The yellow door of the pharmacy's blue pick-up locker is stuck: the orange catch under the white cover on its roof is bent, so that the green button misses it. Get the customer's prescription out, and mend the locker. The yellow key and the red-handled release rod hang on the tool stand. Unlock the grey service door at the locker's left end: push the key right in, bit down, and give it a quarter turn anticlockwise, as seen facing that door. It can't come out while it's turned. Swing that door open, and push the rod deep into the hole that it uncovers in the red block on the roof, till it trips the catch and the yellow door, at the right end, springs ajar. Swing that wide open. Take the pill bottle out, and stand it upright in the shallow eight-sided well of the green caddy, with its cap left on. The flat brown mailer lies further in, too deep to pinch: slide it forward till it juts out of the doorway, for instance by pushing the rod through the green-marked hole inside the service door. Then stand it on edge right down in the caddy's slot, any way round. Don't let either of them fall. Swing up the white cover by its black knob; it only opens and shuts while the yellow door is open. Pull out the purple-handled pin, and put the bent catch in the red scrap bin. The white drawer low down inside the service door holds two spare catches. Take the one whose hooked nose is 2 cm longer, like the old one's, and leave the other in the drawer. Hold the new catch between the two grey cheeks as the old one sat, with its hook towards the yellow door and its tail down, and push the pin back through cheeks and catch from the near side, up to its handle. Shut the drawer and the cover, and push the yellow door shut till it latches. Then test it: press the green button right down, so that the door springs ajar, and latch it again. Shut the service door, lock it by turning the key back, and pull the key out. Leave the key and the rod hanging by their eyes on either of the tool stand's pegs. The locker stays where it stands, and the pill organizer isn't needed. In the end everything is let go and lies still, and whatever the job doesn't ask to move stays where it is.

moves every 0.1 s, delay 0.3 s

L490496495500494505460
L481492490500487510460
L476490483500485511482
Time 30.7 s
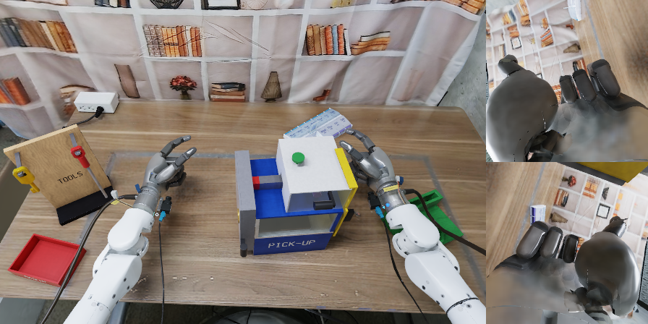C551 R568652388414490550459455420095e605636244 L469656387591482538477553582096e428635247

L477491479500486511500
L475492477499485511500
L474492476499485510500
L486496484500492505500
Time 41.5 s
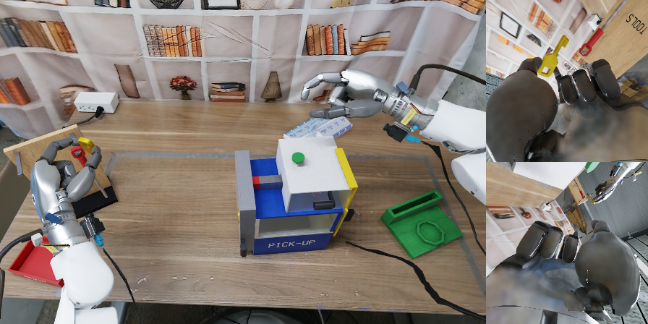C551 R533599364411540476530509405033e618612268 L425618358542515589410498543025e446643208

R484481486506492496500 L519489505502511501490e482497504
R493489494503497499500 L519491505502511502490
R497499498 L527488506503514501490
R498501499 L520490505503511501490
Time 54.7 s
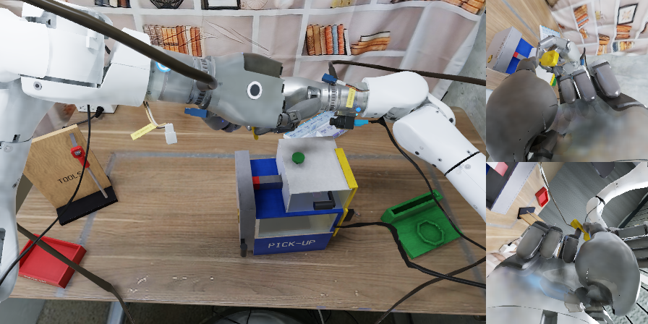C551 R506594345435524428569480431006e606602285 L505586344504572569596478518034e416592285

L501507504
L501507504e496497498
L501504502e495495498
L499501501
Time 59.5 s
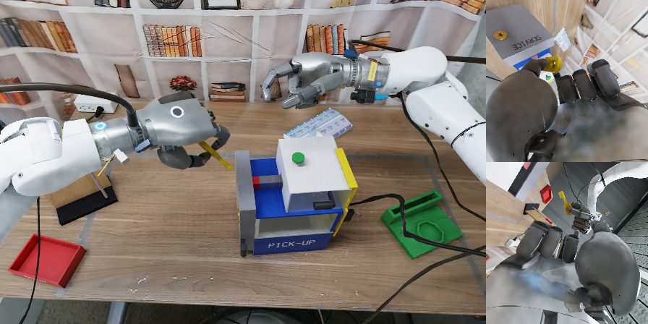C551 R517590358435524428569480431031e601591293 L486612346524590535558457569006e404613249

L491526497489489488497
Re505494500 L492526495489489487497
Re505493500 L493527495489489487497
R500503500 L493527494490489488497
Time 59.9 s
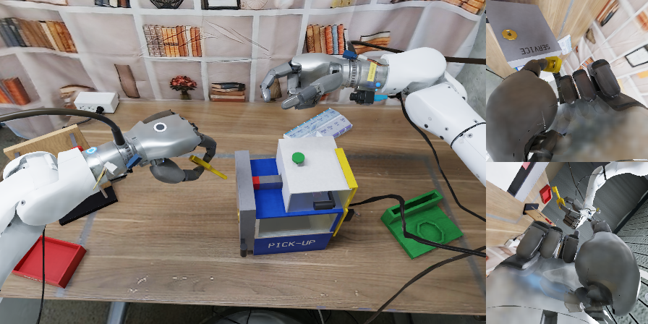C551 R517590358435524428569480431031e601591293 L482623345536590525538462584006e406620237

L494528493490489488497
L495528493490489487497
L497529492489489487497
L497530491489489487497
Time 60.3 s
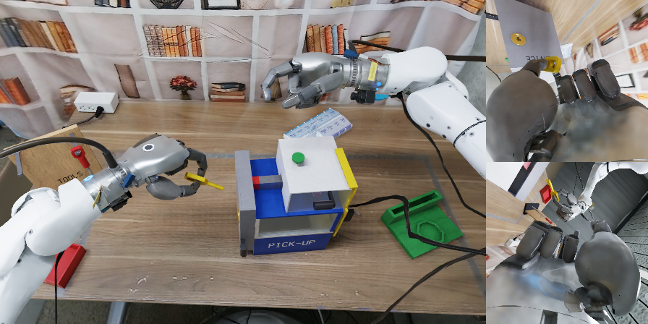C551 R517590358435524428569480430031e602590293 L479632344547587518521469593006e410626228

L499528490491490488497
L499525490492491490497
Re504494500 L500520491494493493497
Re504494500 L501515493495495494497
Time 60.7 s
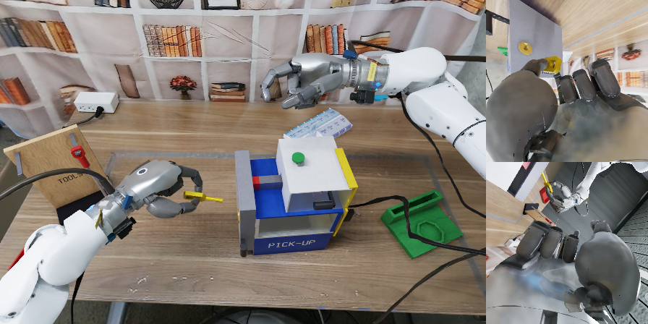C551 R517590358435524428569480431031e602589293 L477645340560579513500483599006e416631217

R501503500 L502512495496496495497
R500500499 L502510496497496496497
L501509497498496497497
L501508497498497497497
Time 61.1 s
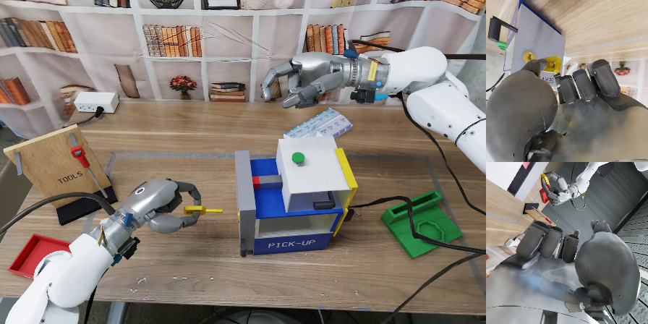C551 R517590358435524428569480431031e603588293 L477651337566574512491492599006e420633210

L501507497498498497497
L501507498498497497497
L501507498498497498497
L501504499
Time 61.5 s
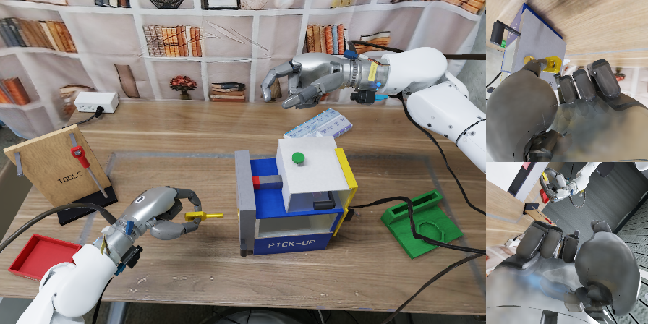C551 R517590358435524428569480431031e603588293 L477654336568572512487495599006e422634207

hold
hold
hold
Le487492501
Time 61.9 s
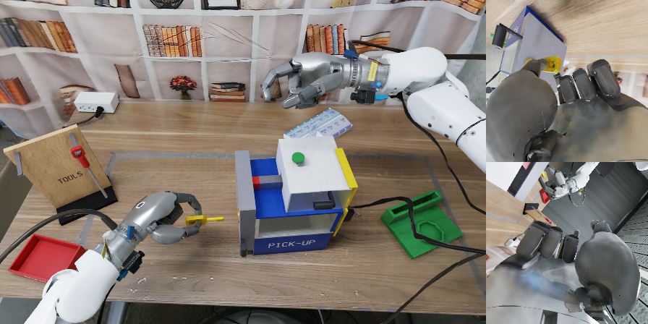C551 R517590358435524428569480431031e603588293 L477656335570571512485498599006e423634205

Le475484502
L501502499e469479504
L501502498e469477505
L500502499e467474508
Le466470510
L500502499e466467513
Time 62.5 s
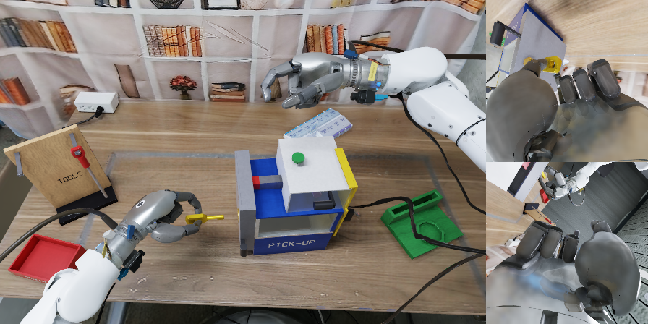C551 R517590358435524428569480431031e603588293 L477656335570571513484498599006e416629207

L500502499e467465515
L500503499e469464518
L499503500e471463520
L498502500e473461522
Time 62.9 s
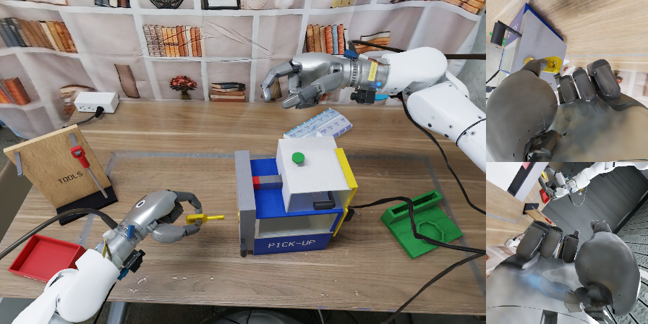C551 R517590358435524428569480431031e603588293 L478655335570570513485497599006e405619210

L498502500e475460523
L498503500e479461525
L498503500
L497501501
